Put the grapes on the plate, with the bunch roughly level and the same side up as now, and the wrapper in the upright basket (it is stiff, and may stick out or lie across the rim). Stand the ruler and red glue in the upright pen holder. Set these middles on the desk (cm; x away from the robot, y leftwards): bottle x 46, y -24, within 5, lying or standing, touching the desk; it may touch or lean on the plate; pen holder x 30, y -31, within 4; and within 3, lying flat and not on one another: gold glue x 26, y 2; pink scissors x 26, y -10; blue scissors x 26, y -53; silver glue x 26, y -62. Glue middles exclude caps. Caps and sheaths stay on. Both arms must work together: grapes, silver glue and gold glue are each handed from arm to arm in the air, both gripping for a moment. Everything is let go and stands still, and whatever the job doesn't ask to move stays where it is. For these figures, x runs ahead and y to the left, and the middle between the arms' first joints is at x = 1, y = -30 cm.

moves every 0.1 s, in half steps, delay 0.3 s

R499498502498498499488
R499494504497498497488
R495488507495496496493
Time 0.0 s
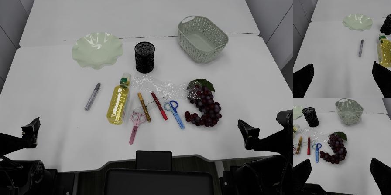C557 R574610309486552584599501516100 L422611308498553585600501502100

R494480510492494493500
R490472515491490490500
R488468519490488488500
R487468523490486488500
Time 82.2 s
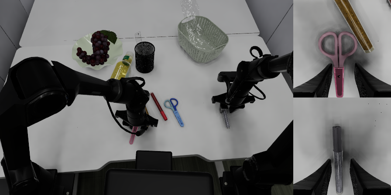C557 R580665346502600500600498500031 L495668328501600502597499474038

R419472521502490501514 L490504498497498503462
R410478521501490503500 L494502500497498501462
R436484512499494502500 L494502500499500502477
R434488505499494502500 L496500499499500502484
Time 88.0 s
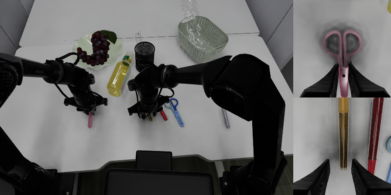C557 R506665339501600502594499535036 L451666343500600502600500499017

R507514503 L494506489497500503515
R507514503 L494506489497500503515
R507512503 L494506489497502503512
R507512503 L494504489
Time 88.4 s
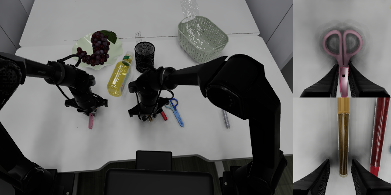C557 R506668340500600503594499535036 L452668343501600502600499499018

R506510502498498499464 L495496492
R504506501498498499464 L497488497
R504506500498500499478 L498468499
R503506499499500497486 L500450500
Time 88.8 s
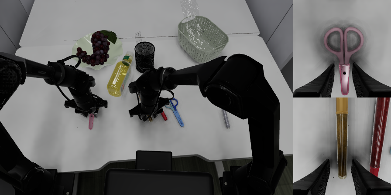C557 R506668340500600502594499535029 L451668342500600501600500499031

R503502499499500497486 L501440503
R501498498499500497486 L502440507
R501484498 L502454507
R501470498 L502466505
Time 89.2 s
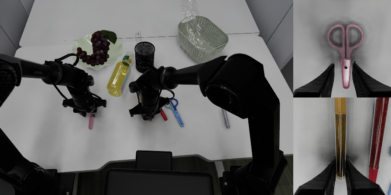C557 R506668340500600502594499535014 L450665341499600500600501499031

R500472500 L504478506
R497464501 L503484508
R494458504 L505486508
R494454504 L505486508
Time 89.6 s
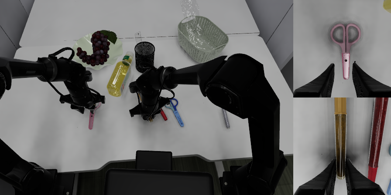C557 R507668340501600501594498535014 L450659341499600500600501499031

R494456504 L505486508
R494460504 L505486508
R494464504 L504490506
R494464504 L503494503
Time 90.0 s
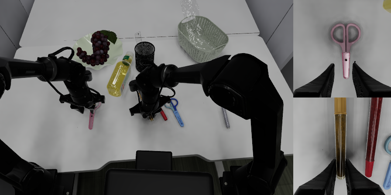C557 R507665339502600500594498535014 L450659341499600500600501499031

R494462504
R493466506
R493472506
R494476504
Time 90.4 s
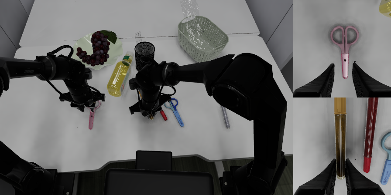C557 R507662339502600500593498535014 L450658342499600501600501500031

R496478505
R496478505
R496484505
R497490503
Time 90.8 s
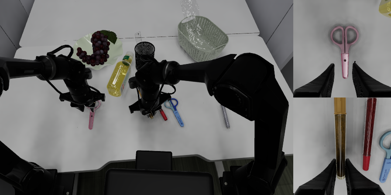C557 R507661339502600500593498535014 L450658342499600501600501500031

R499496502
hold
hold
hold
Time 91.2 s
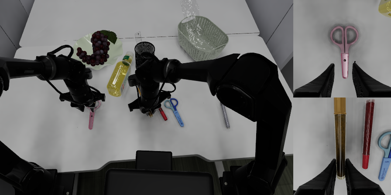C557 R506658340501600501594499535014 L451658342499600501600501499031

R501498498499500504490 L501498503501498498519
R500494496498500506490 L502498505500498496519
R501490492492502510490 L506494511498496493510
R501488485486504514490 L510490514497494490500
R498486482483506517490 L514486520497490486500
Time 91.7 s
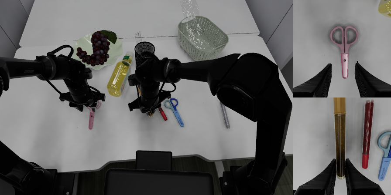C557 R506658340501600502594499535014 L451657342500600501600500499044

R496482481481506521490 L514484525495488485500
R491480484481504523490 L515484527496488483500
R486480486482504525490 L517484528495490481500
R482480491482504525490 L517484528495490481500
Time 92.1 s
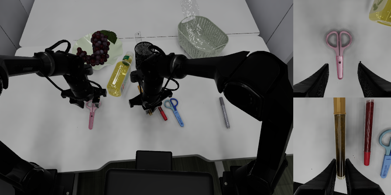C557 R506655340492600497594508532014 L453655345506600502600494501049

R479480494484504526490 L518482531495492479500
R475478499486504527490 L518480532497492480500
R468476505487502527490 L517478534498492478500
R463472514490502531490 L517476534498492478500
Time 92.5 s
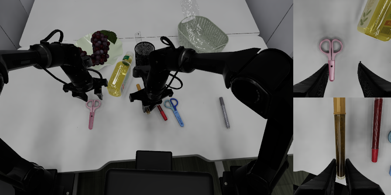C557 R503651339479597489593523527014 L457651351516599502599484506049

R461470519492502531490 L516476536500492478500
R460474525492504531490 L514474535500494478500
R460478525493504529490 L514474535502494479500
R458482531493504529490 L514472537502494477500
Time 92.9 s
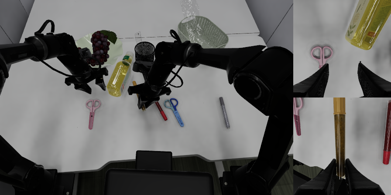C557 R499646340464592484589539523014 L460646357528596503596472510049

R456480537495502530490 L513470539502496477500
R454480542496502533490 L512466541505496476500
R454478547498504533490 L510464540505496476500
R455480551500504534490 L510462542507496477500
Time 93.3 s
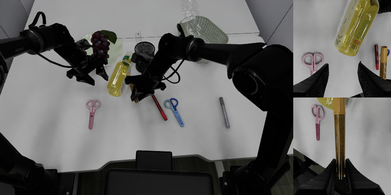C557 R492642345450585483582553519014 L463640363539592507591461511049

R455480556500504534490 L507460543507496475500
R459482557502504533490 L506462541507498477500
R462484554502504529490 L504466536506498479500
R470488544501504524490 L502472529506498483500
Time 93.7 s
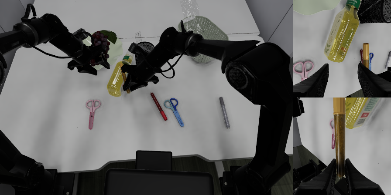C557 R485638353435574484572567517014 L465633370550586512585449511049

R475492538501502520490 L500480523505498487500
R480496531502502518490 L499486519502498490500
R484498526502502516490 L498490516501498492500
R488498521501502513490 L498494512501498492500
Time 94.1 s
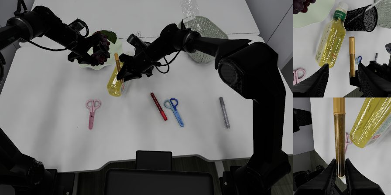C557 R480635362425565487563576516014 L466627376558579516579440508049

R488498519502500511490 L498496512500498494500
R491498518501500509490 L498498510500498494500
R491500518501500509490 L498498510
R491500518501502509490 L496498509500498494500
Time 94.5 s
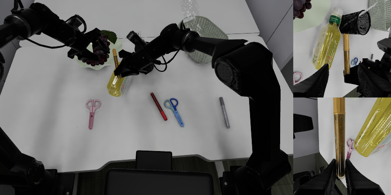C557 R478635366420559489557580516014 L466624378561577518577437507049

R492502514501502509490 L496498509
R495502509500500506490 L497500507
R495502507 L496504505
R496502505 L497506503
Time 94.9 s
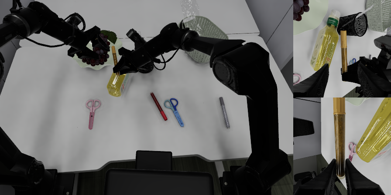C557 R477634368418557490555582517014 L466623379563575519576435506049

R497504503 L497506503
R499504502 L497506503
R499504502 L497506503
L499504502
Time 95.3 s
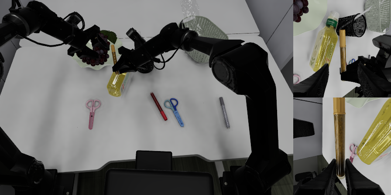C557 R476634369418556490554583517014 L466622380563575520575434506049

hold
hold
hold
hold
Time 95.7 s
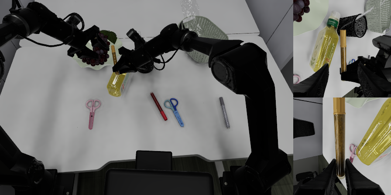C557 R476635369417555490553583517014 L466623380564574519575434507049

L507506503500500500488
L515514506500500500488
L526528510498498499494
L534534511
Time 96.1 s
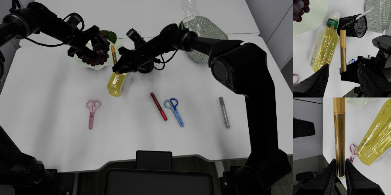C557 R476635369417555490553583517014 L466623380564574519575434507047

L536534512
L527524508
L521522506
L519522505
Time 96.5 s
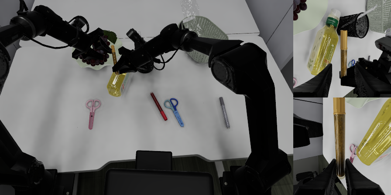C557 R476635369417555490553583517014 L469627381565574518574433509038

L519522505
L518522503
L516520502500498500500
L511514500
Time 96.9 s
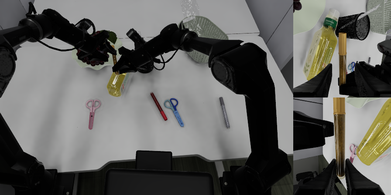C557 R476635369417555490553583517014 L473630382565574518574433509038

L511516500
L513518499
L511518498
L510514497
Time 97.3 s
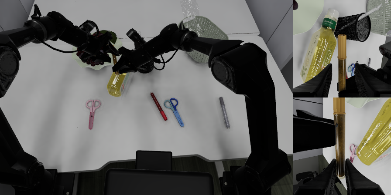C557 R476635369417555490553583517014 L475632383565574519574433509038

L506512496
L503510497
L503508497
L504508495
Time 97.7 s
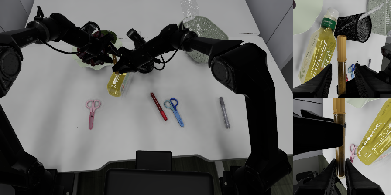C557 R476635369417555490553583517014 L476633383565574519574433509038

L503508497
L501504498499500502462
L500502500500500500462
L500500500500500500477
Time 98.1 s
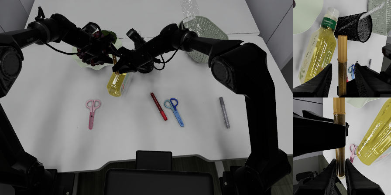C557 R476635369417555490553583517014 L476634383565574519574433509038

L501500498500500500486
L501500498500500500486
L501500498500500500486
hold
